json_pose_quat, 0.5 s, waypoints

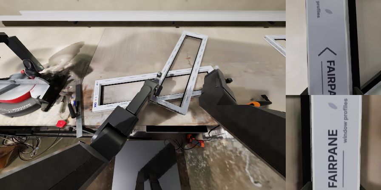R 594 -477 20, 5 -33 -94, -99 -16 0, 38. L 579 -55 62, 40 -22 -89, -49 -87 0, 38. Base. Camera 217 27 626, 50 0 -87, 0 -100 0
{"right": {"position": [0.594, -0.477, 0.020], "rotation": [0.110, 0.751, -0.638, 0.129], "gripper": 0.038}, "left": {"position": [0.579, -0.055, 0.062], "rotation": [0.058, 0.940, -0.246, 0.229], "gripper": 0.038}, "base": [0.000, 0.000, 0.000]}

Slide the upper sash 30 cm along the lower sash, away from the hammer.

{"right": {"rotation": [0.110, 0.752, -0.638, 0.129], "gripper": 0.000}, "left": {"position": [0.579, -0.054, 0.056], "rotation": [0.063, 0.937, -0.256, 0.230], "gripper": 0.000}}
